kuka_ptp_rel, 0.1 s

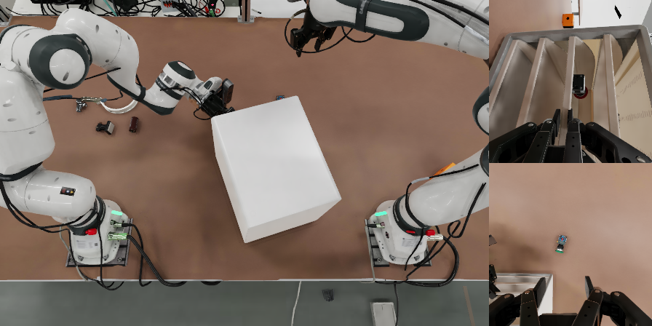R joints 21 4 15 -104 -1 108 17, 472 -182 337, 0 1 -100, 34 -94 -1, 62. L joints -9 36 -29 -120 -70 108 56, 271 16 162, -63 -76 -14, -7 -13 99, 15. Camera -206 27 1063, 37 -1 -93, 0 -100 1

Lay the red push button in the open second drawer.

R: PTP_REL {A1 0.07, A2 -0.21, A3 -0.07, A4 -0.26, A5 0.04, A6 0.11, A7 -0.08}
R: GRIP(62.4)
L: PTP_REL {A1 -0.09, A2 -0.04, A3 0.10, A4 0.00, A5 -0.01, A6 -0.05, A7 0.00}
L: GRIP(0.0)
